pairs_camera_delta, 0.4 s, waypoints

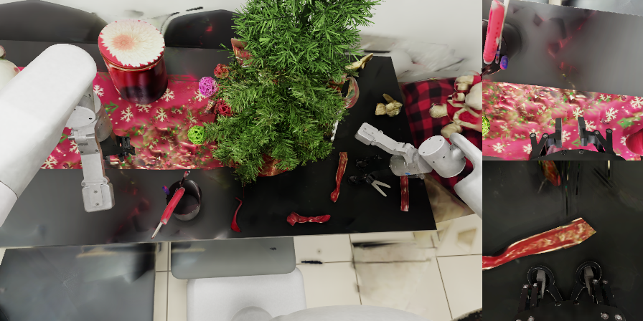R 351 32 948, -39 15 91, 55 -75 36, 51. L -272 -8 682, -13 35 93, -97 17 -20, 21. Camera 861, 13 -35 -93

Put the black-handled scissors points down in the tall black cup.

R: position x=+1 y=+1 z=+2 grip=-42 | L: position x=+0 y=+0 z=+0 rotation rx=+0.0 ry=+0.0 rz=+0.0 grip=+1
